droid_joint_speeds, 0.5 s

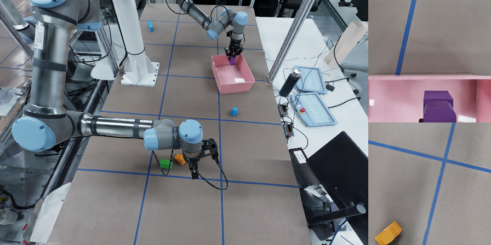R joints 87 -101 99 -81 134 -6, 434 -812 193, 5 0 -100, 22 -97 1, 88. L joints -48 -154 -51 -100 -121 -155, 687 93 112, 0 0 -100, 98 20 0, 32. Camera 423 -1137 1021, -4 56 -83, 100 8 0

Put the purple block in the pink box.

[0.00, 0.00, 0.00, 0.00, 0.00, 0.00, 0.00, 0.04, -0.04, 0.18, -0.16, 0.02, -0.03, 1.00]
